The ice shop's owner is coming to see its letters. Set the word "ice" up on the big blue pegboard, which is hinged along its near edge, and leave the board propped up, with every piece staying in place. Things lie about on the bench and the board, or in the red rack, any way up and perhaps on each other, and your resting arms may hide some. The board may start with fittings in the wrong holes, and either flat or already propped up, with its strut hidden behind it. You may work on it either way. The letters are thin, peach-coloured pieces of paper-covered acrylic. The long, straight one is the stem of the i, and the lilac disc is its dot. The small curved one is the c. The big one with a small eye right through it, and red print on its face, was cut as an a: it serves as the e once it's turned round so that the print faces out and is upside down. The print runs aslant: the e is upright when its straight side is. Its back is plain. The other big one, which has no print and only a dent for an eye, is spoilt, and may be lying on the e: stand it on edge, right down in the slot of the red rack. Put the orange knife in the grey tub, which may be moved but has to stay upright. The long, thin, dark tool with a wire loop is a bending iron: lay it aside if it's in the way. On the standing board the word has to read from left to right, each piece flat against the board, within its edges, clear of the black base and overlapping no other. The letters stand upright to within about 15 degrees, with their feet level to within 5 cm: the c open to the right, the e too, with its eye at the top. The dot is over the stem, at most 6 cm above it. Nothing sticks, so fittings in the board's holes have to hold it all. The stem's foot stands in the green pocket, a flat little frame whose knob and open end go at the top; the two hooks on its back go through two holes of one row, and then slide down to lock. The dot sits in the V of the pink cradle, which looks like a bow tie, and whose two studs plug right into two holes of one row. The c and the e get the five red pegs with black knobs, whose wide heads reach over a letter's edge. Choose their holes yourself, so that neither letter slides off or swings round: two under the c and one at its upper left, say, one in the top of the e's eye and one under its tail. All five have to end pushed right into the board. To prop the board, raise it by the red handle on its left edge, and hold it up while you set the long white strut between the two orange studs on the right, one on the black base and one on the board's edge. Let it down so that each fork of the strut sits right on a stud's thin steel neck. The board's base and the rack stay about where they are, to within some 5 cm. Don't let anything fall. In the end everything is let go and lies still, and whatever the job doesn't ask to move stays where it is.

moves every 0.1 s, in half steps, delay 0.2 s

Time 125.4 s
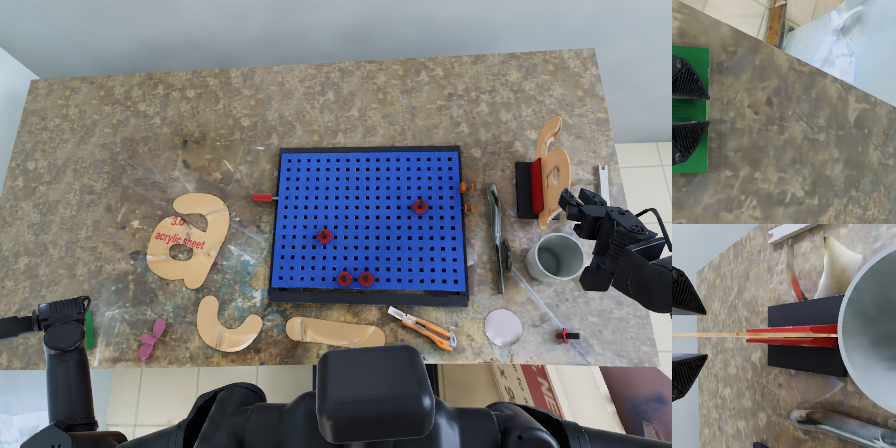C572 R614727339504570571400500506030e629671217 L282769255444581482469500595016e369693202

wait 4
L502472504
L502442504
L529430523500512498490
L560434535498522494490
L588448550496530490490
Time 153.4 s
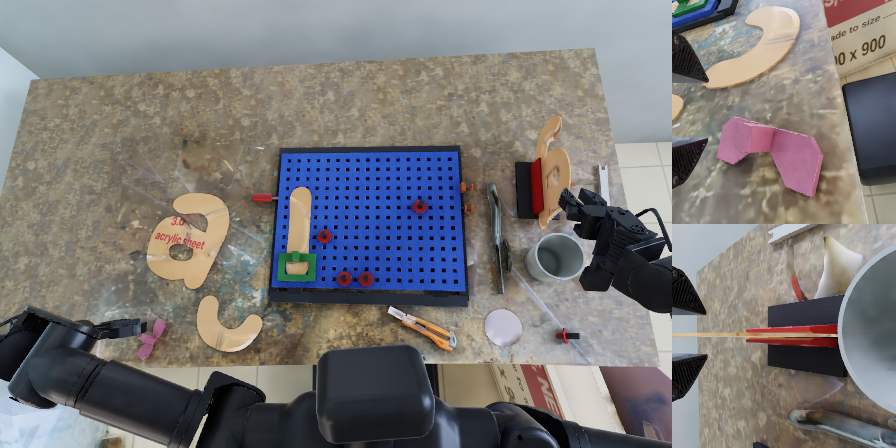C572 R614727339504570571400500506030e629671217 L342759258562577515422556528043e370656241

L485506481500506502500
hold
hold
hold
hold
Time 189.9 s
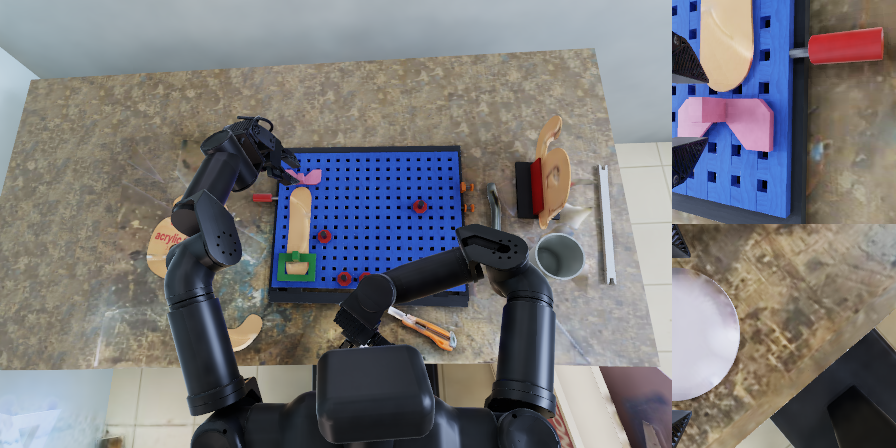C572 R491784261500600499436500423103e564695288 L444761369534594499501500600042e421668290

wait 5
R502470500500500500460
R504440502500500500460
R525444519502504504460
R545462530502508508460
R560474531500510508476
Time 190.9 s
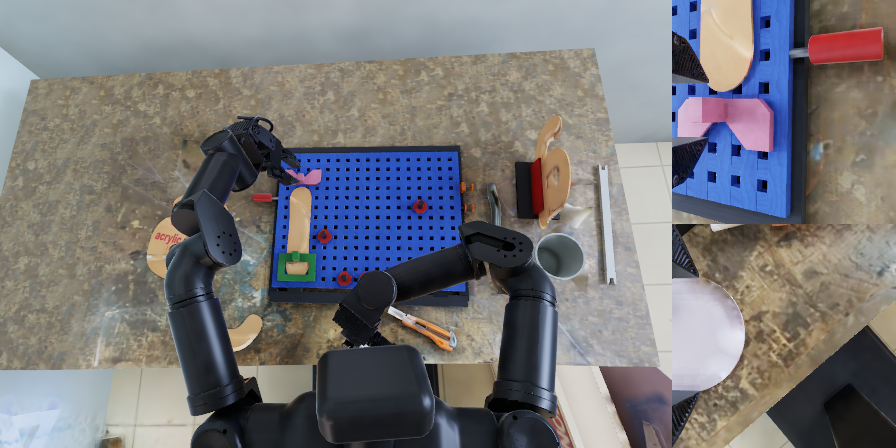C572 R492775262500600499436499423067e568692288 L444761369534594499501500600042e421668290

R558474531500510508486
R564474535502512508495
R568472537502514508500
R574470539504514508500
R576468540506514508500
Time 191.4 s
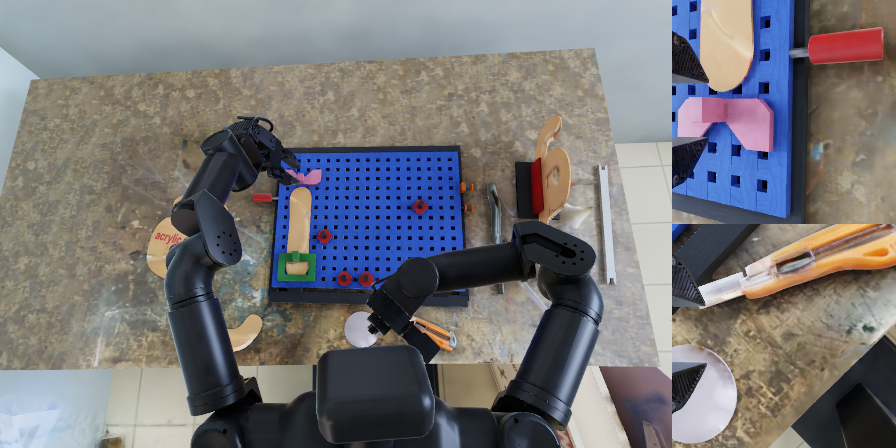C572 R508769270493600500429495430043e589685281 L444761369534594499501500600042e420667289

R592464546508518510500 L489500475492480498534
R607462551509524512500 L478500449486460497534
R615462553511526512500 L469492433484452495526e432432467
R615464553512526509500 L467486431486448495510e430438461
R619466550514528507500 L472486423486442495500
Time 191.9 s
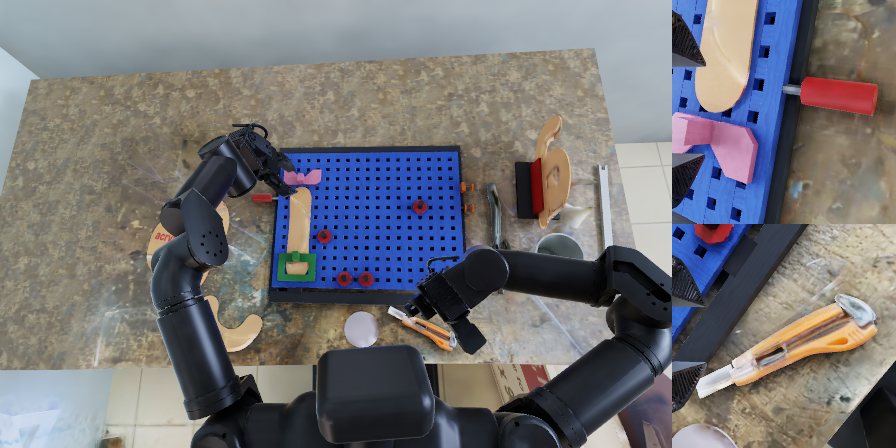C572 R531760281484598508419492442043e613677261 L440763360535594500478509597074e414660286

R623466550516528507500 L468486417486440497500
R628466548516530507500 L464486412488436499500
R633464550516532507500 L462488410488434499500
R630466548518532505500 L463488406488434499500
R628468544518530505500 L462490408488432501500
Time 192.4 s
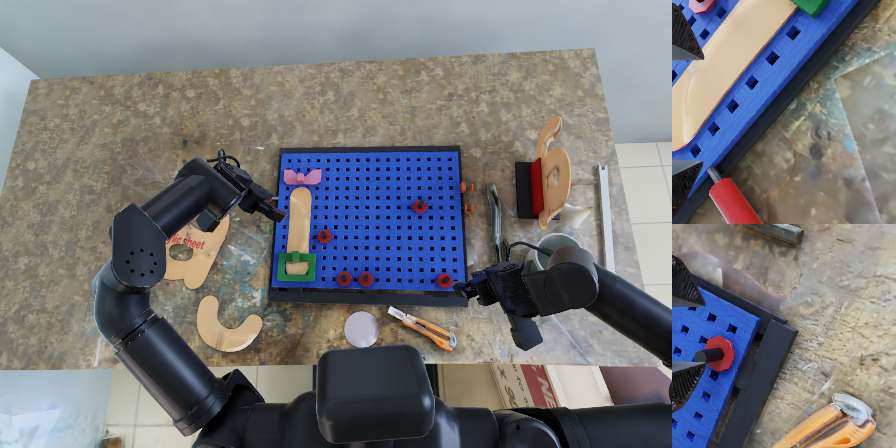C572 R562752293481595524408491461043e627672231 L432762339535593509429520568076e397648273

R622472534516528505500 L464490408488432503500
R618474532516526505500 L466492410488434503500
R605478527514522505500 L468494409486434501500
R599482523512520503500e494518452 L468494411486432501500
R595486522512520503500e494520458 L470494415488432503500
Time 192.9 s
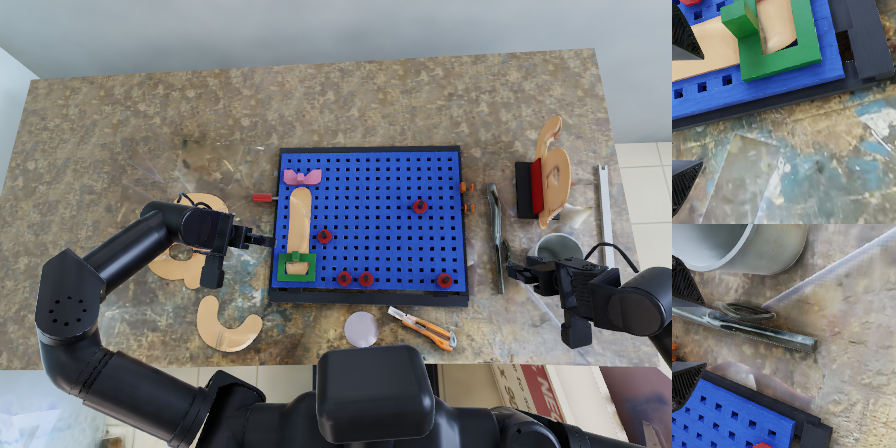C572 R591745302484590541402491481043e628671209 L422761315523596516403521512076e379648252

R593490524514520503500 L474494415488432501500
R597494521514518503500 L480494425490438498500e458554384
R559500509508510502500 L496490460496462498500e483516433
R558502507508510502500 L488490457496454500500
R575508512510512502500 L473498431490440502500
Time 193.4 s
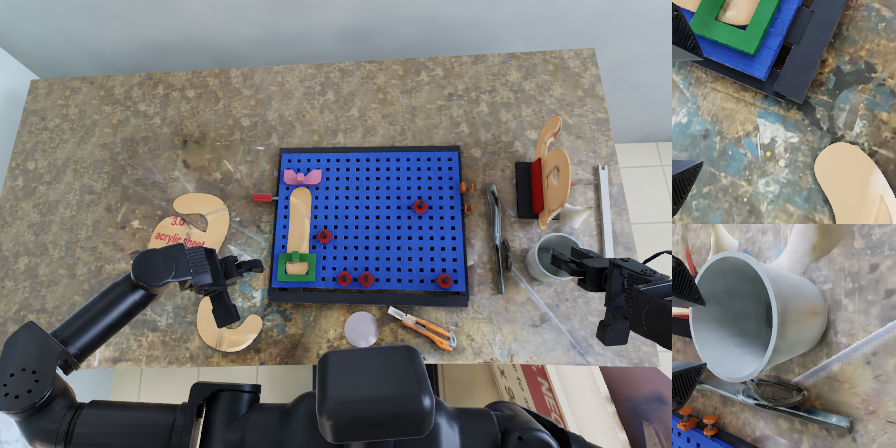C572 R613743307489584553401490494043e627674200 L415762296512598513410517459076e368654228

R597514511512516501500 L460504410484434507500
R588526508512512499500 L462510408484432505500
R584536506510512498500 L466516408486434503500
R574548502508510498500 L466526408488432503500
R572554501508508496500 L468532407488432503500
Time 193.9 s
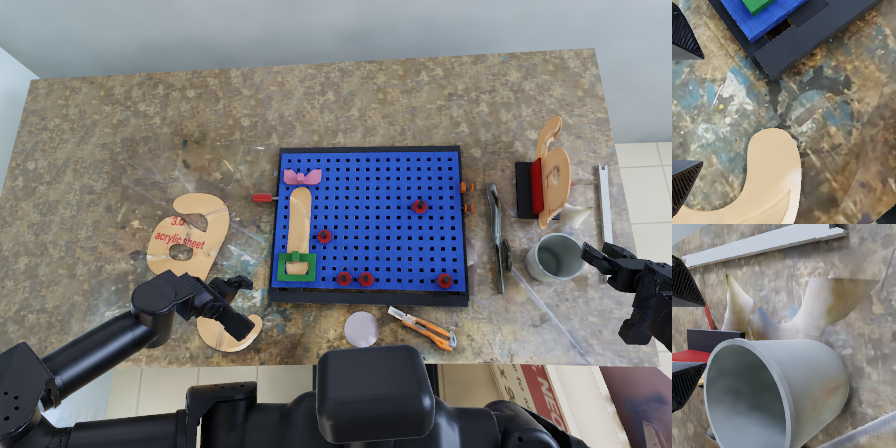C572 R633746312495578563400491502043e626676196 L408765276505600507449508415076e371641219

R570566495508508494500 L472538407488434503500
R568572495508506492500 L474540411490436502500
R564582491506506492500 L485544437494456502500
R564586493506506490500 L492546462496476502500
R536556492504502494500 L501528484498490500500
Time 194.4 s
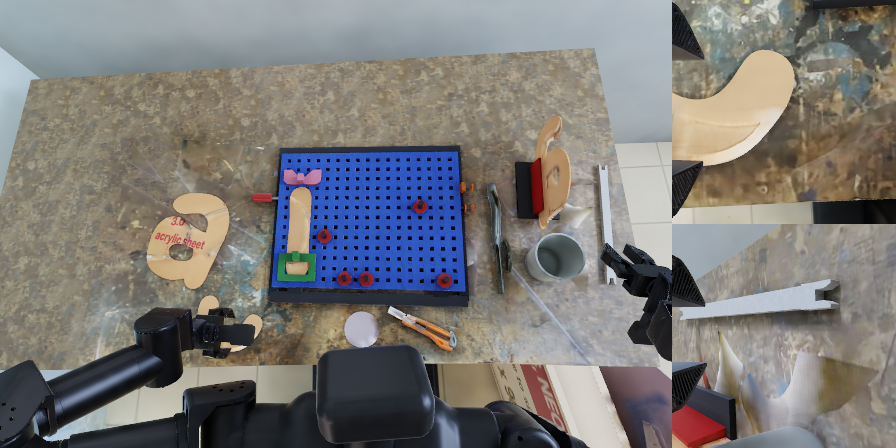C572 R651760313504572570400497508043e625678196 L400774256500600501501501400076e372640215

R508524492 L504510490
hold
hold
hold
hold
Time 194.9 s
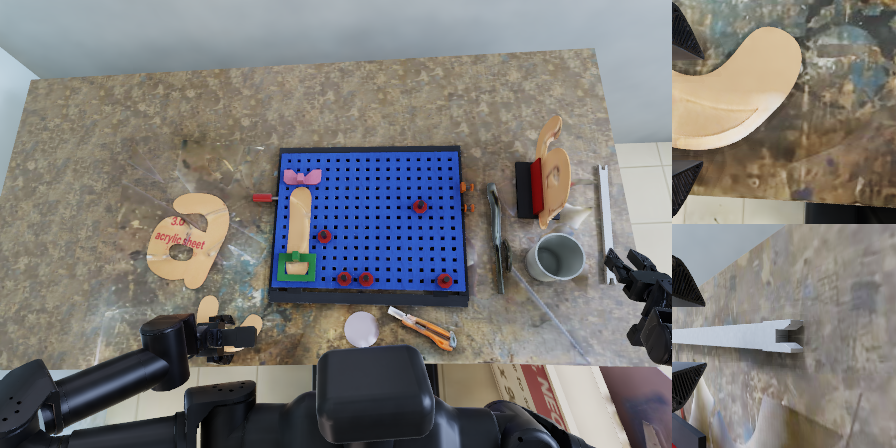C572 R656767312506570571400500509043e626679198 L400778254500600500506500400076e370644215

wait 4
L500502500
L500504502
L500506502
L500506502
L498506502
L500504502
L498504502500498500500
L500504504
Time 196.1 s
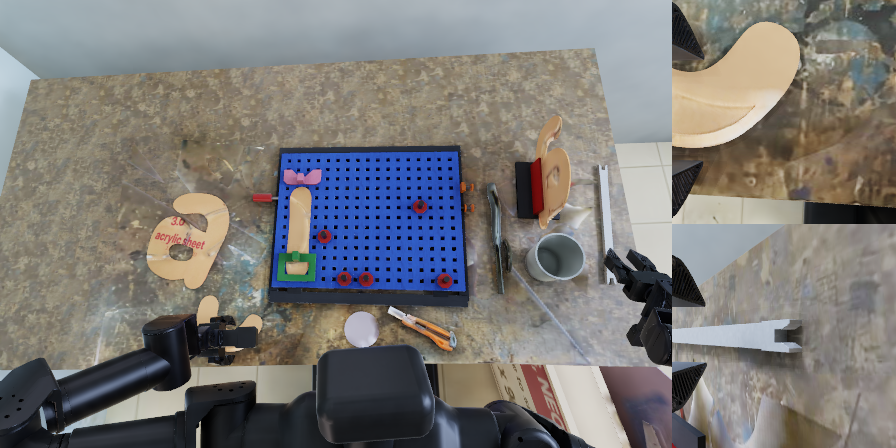C572 R656767312506570571400500509043e626679198 L401779253500600500506500400076e369645216

L500506504
L500506502
L498506502
L498504502
L500506502
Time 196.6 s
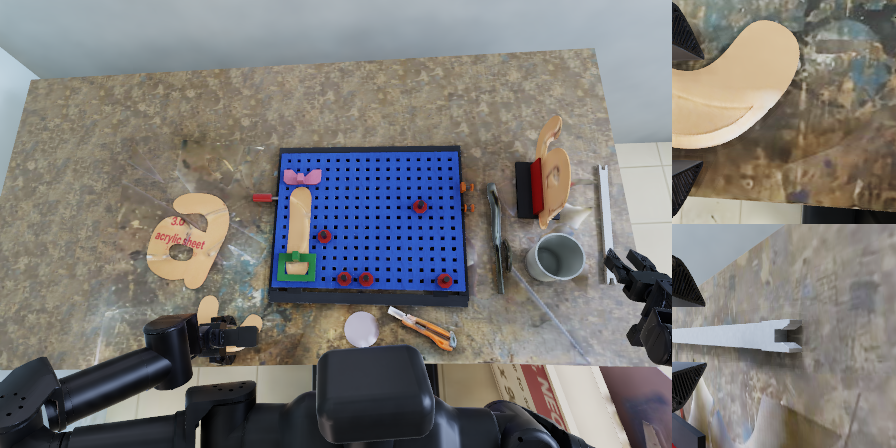C572 R656767312506570571400500509043e626679198 L401780254500600499507499400076e369646216

L500504504
L500504504
L500500500
hold
hold
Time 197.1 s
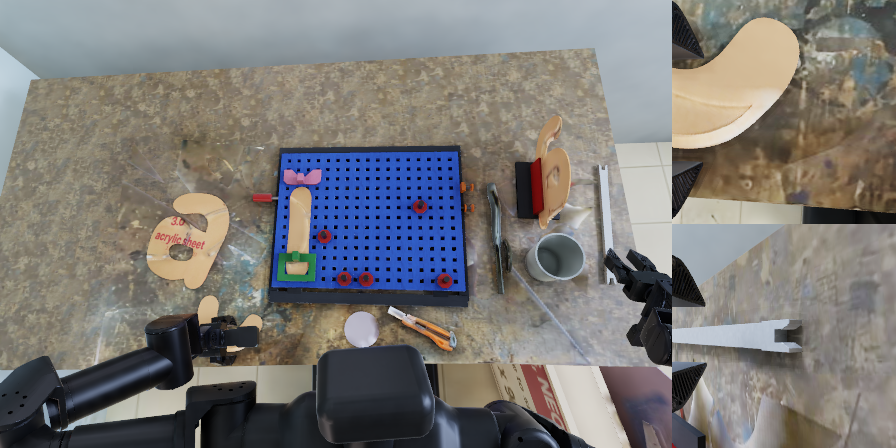C572 R656767312506570571400500509043e626679198 L401781253500600499507499400077e369647216

hold
L500494500
L500490500
L500492502500500500484
L500496502500500500484
L500498502500500500487
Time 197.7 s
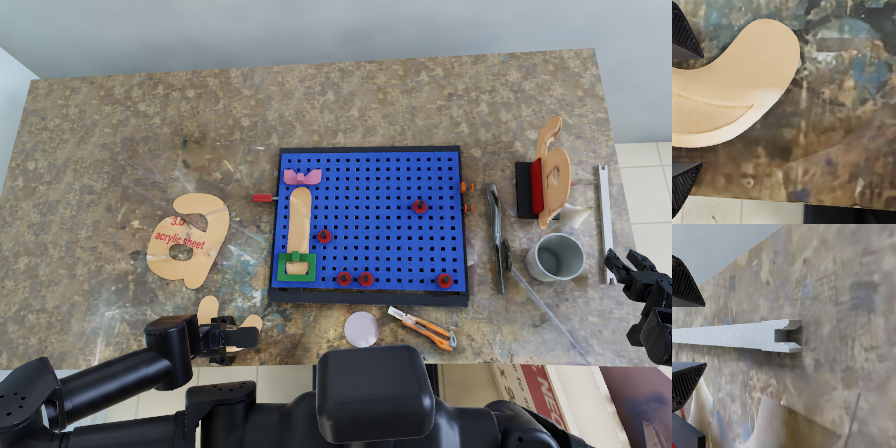C572 R656767312506570571400500509043e626679198 L401780253500600499507499400074e369646216

L500500502500500500495
hold
hold
hold
L502500500500500500484
L500500500500500500484
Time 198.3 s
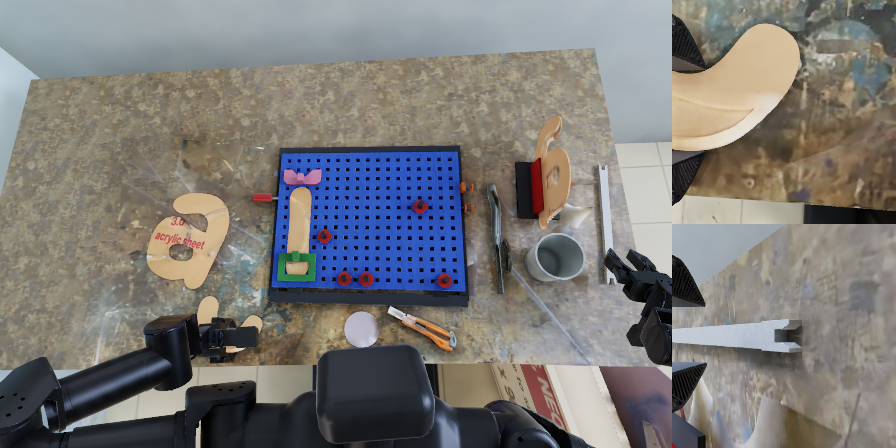C572 R656767312506570571400500509043e626679198 L401780253500600500507500400062e369646216

L500500500500500500485
L500500500500500500485
L500500500500500500485
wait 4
L500476500
L500454500
L503438514502506500490
L507432526502512500490
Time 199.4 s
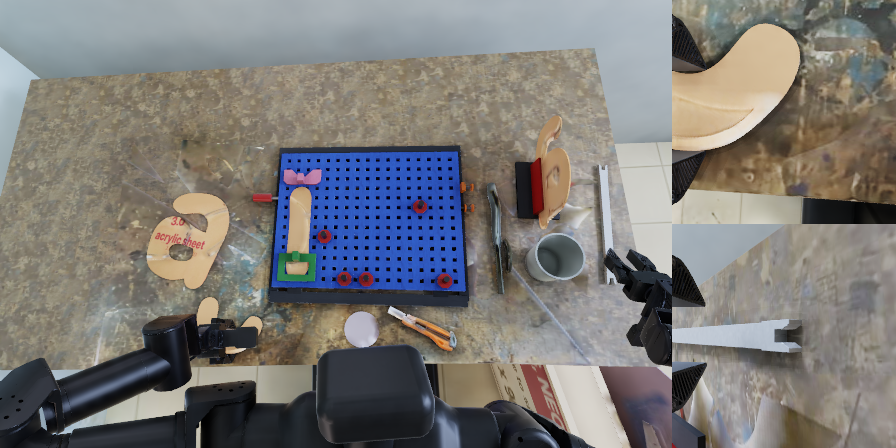C572 R656767312506570571400500509043e626679198 L401776252500600498507498400062e370643215

L535432556502534500490
L556434585504554500490
L581448600504564494490
L587462600502562492490
L597474600502558492490e463608572
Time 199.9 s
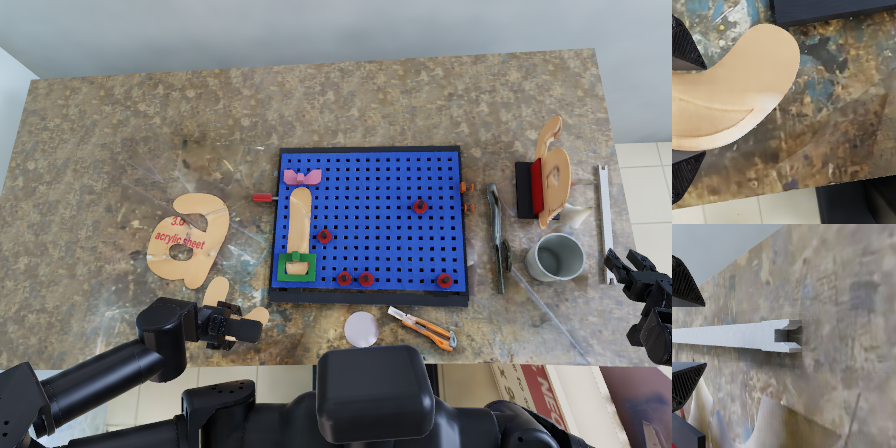C572 R656767312506570571400500509043e626679198 L411760266501600498473498404062e372641217

L603482597502554490490e461686568
L580492574500540492490
L570504545500524490490e518498585
L576506548496532496490e554420630
L585508554496538500490
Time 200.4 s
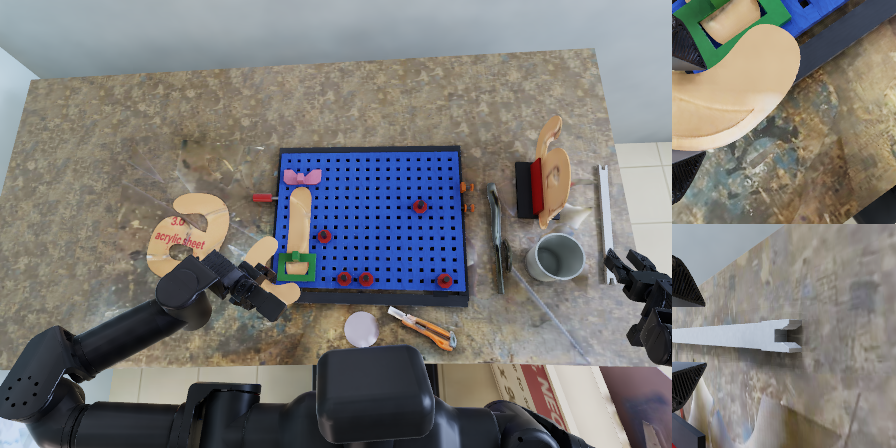C572 R656767312506570571400500509043e626679198 L431755287506600499439503421062e369659235

L585512554496536502490
L578512548496532504490
L579510554500530504490
L581510552502528504490
L580510548502526504490
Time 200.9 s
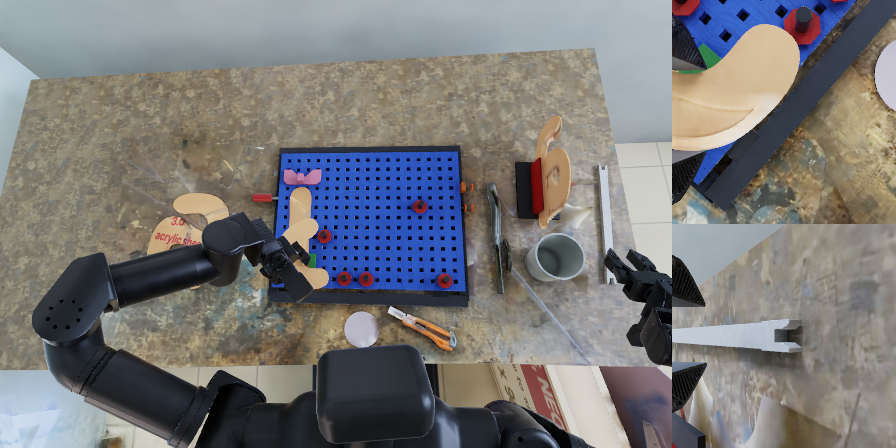C572 R656767312506570571400500509043e626679198 L451755301505600496419501441062e386647262

L578512544502524504490
L576514542502522502490
L572516537502518502490e564522549
L568516535502516502490
L563520529502516502490
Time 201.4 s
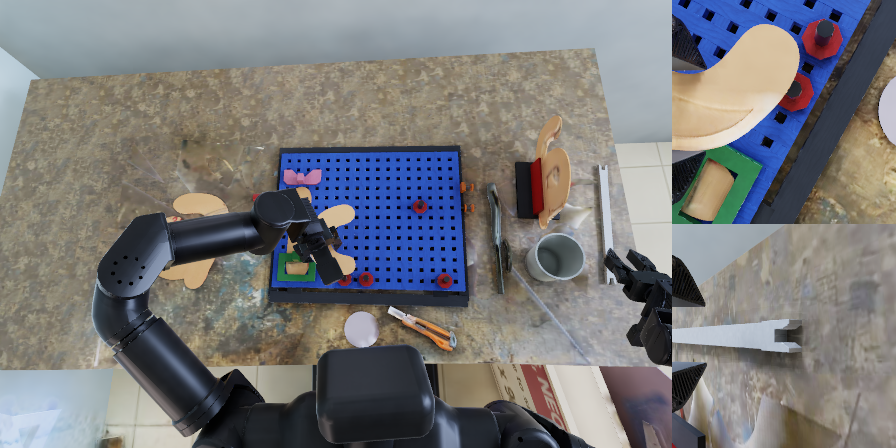C572 R656767312506570571400500509043e626679198 L469758313501600498409500457062e404648278

L559524529504516502490
L539536516502510500490
L520544505
L506550498
L502550498
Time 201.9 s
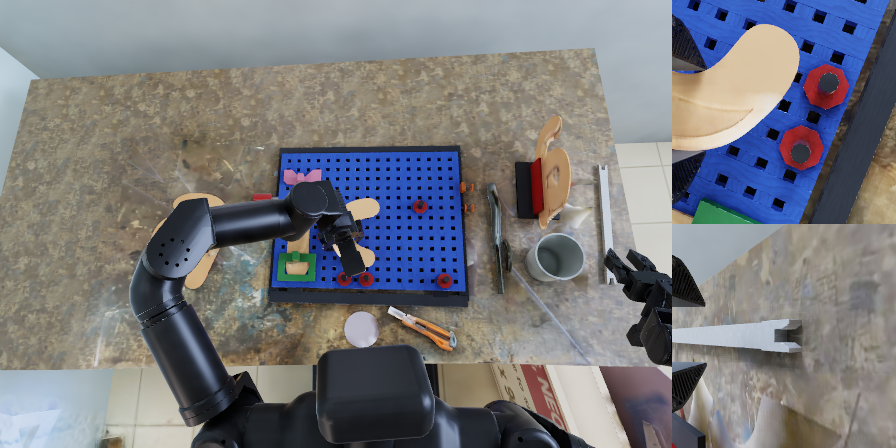C572 R656767312506570571400500509043e626679198 L480766318501600499406500466062e415654285

L500532498
L500512498
hold
L502498504
hold
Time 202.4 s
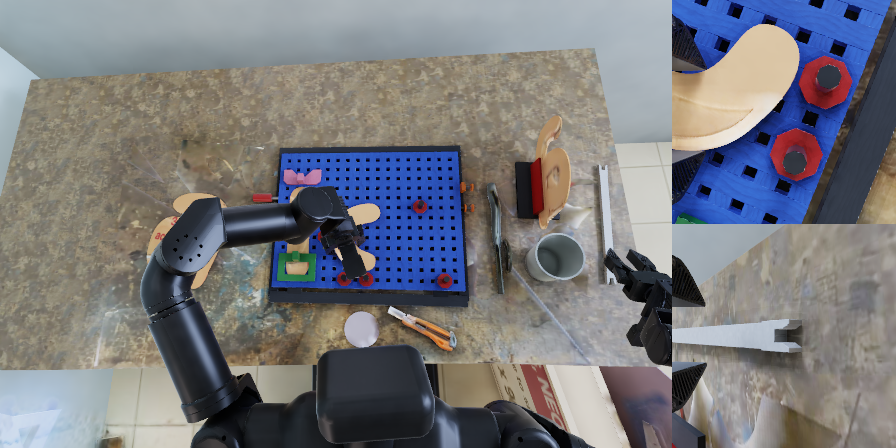C572 R656767312506570571400500509043e626679198 L480771318500600499406500466062e417657287

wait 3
L502502502
L502504500
L502506500
L500506500502498500490
L500506500
L500506496
L500506498
L500508498
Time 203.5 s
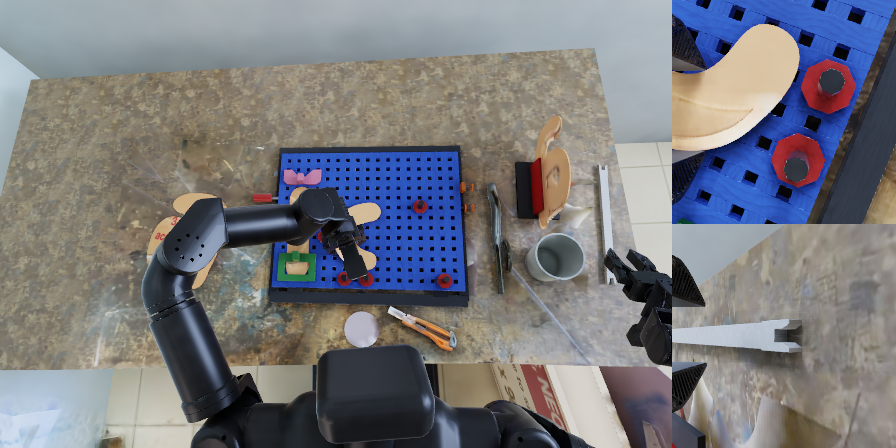C572 R656767312506570571400500509043e626679198 L480772318500600500406501466062e417657287

L500506498
L498506498
L498506500
L498506500
L500506500
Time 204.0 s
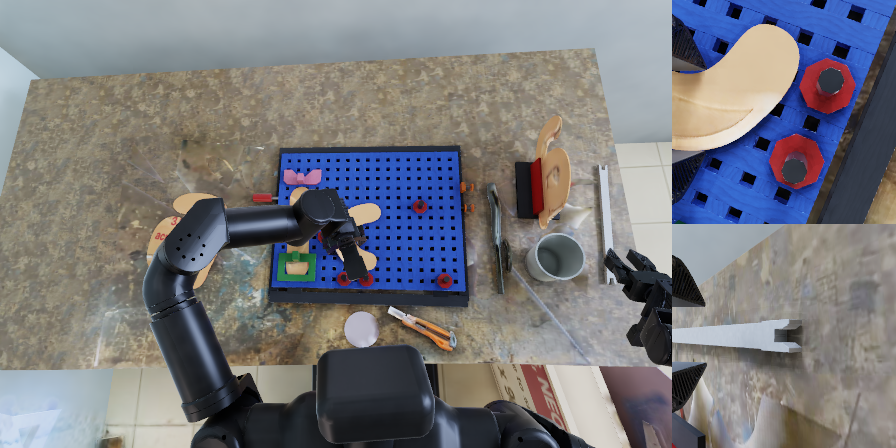C572 R656767312506570571400500509043e626679198 L480773318500600500406501466062e417658287

L500506498
L500506498
L498506500
L498506500
L500500500
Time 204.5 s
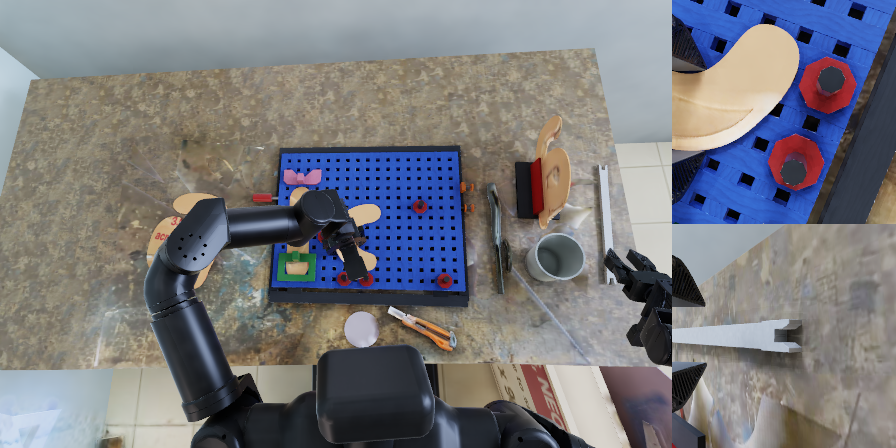C572 R656767312506570571400500509043e626679198 L480774318500600500406501466062e417658287

hold
L500498500
hold
L494500492
L487500487
L483500485
L483498487
L483498487
L483500487
L490500492
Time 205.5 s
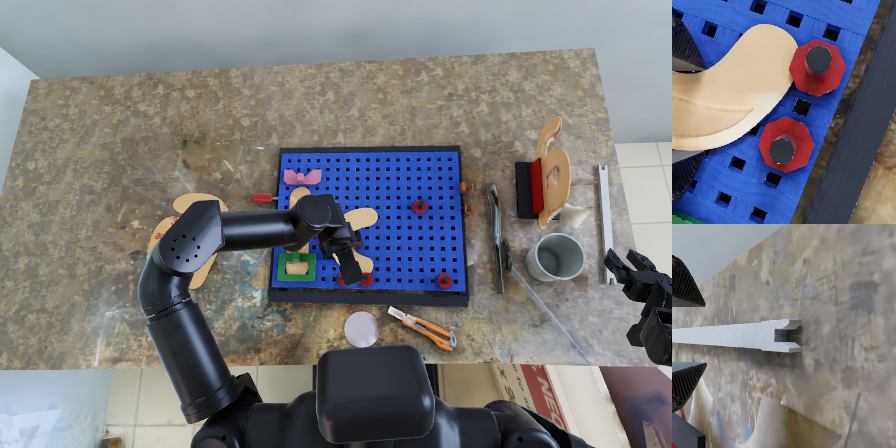C572 R656767312506570571400500509043e626679198 L477774315500600500406500466062e415657286

L496500496
hold
hold
L496500498
L492500494502498500490
L490500492
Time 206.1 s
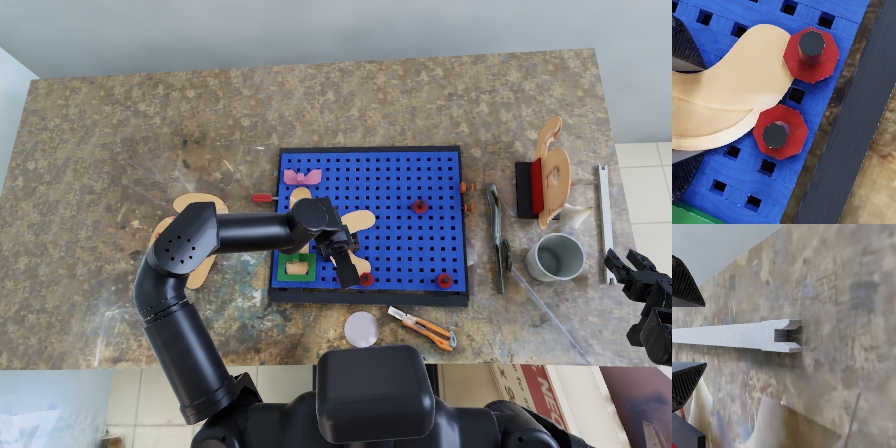C572 R656767312506570571400500509043e626679198 L476774313500600500406500466062e413657285

L490500490
L494500494
hold
hold
hold
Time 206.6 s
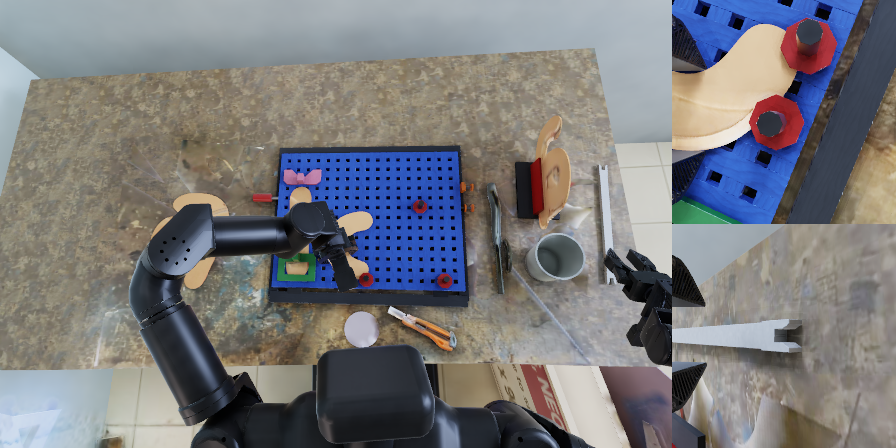C572 R656767312506570571400500509043e626679198 L474774312501600501406501465062e412656285

hold
L498500498500500500515
L498500500500500500515
L500500500500500500513
L500500502500500500506
hold
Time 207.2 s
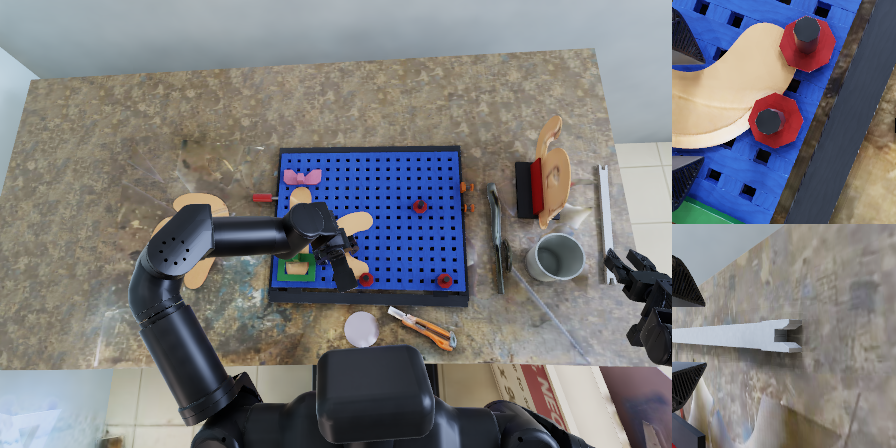C572 R656767312506570571400500509043e626679198 L474774312501600501406501465074e411656285

hold
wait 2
L500476500
L498452500
L465442518502508500507
L430446535504516500507
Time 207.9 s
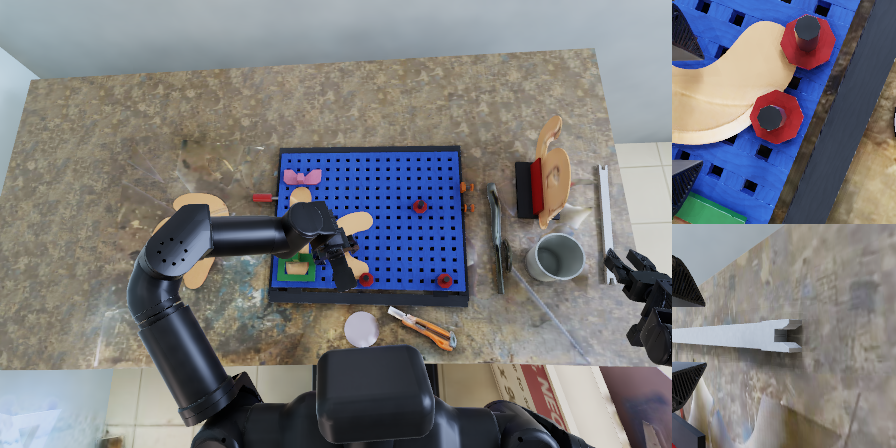C572 R656767312506570571400500509043e626679198 L474770312500600500406500465075e409654283

L410464544504514502506
L412476540504512502500
L416488534502512500500
L418492534502512500500e459512476
L404496537502512500500e457518474
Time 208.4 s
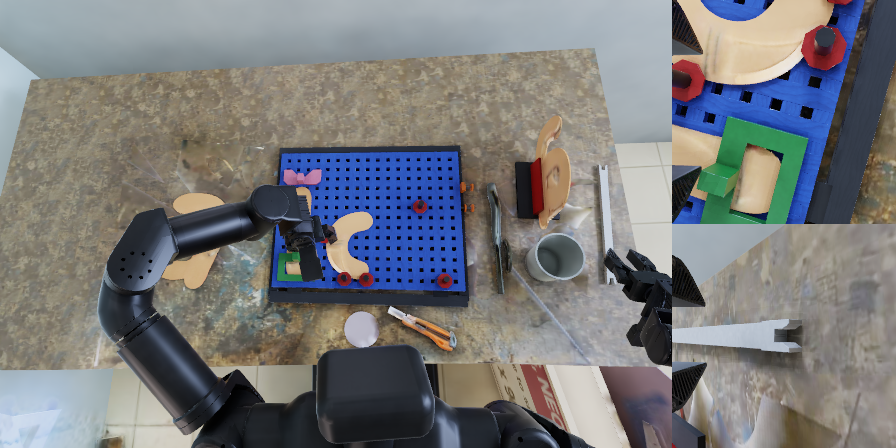C572 R656767312506570571400500509043e626679198 L455762319500600502402500480082e400650276

L394500535502512498500
L378504538502512498500
L368504536500512498500
L363506534498508500500
L363508532498506500500
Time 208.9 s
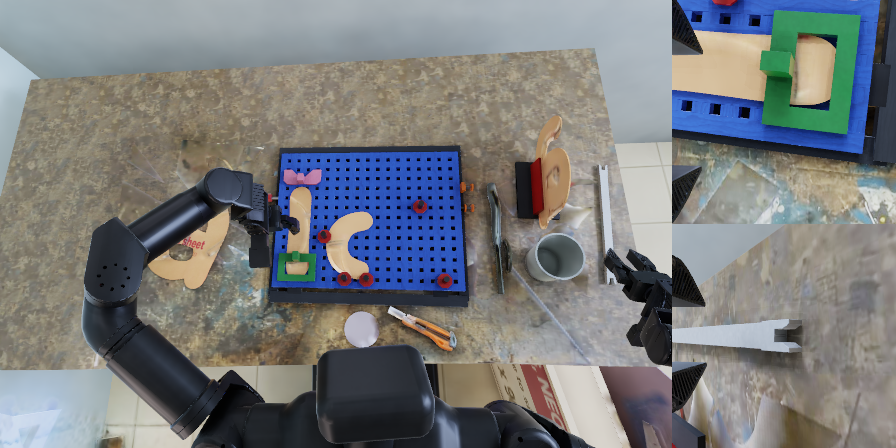C572 R656767312506570571400500509043e626679198 L424762328501600503400501495082e392655272

L365518526496504500500
L367526524496502502500
L379546518
L389564513498502500500
L424568504
